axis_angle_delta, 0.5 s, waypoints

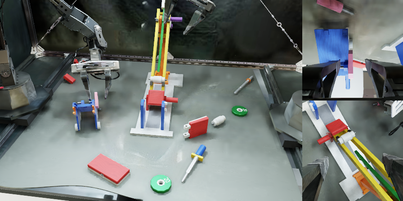R 119 -51 279, -35 45 -82, 46 85 27, 66. L -7 178 83, -67 -19 -72, 26 -97 2, 42. Camera -745 -87 587, 82 11 -56, 13 -99 0

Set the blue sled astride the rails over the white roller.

right position: 0.0 0.0 0.0; rotation: -0.42 -0.83 -0.37 0.1; gripper: 6.7
left position: -0.9 0.1 -1.2; rotation: 0.75 0.66 -0.08 1.5; gripper: 4.2
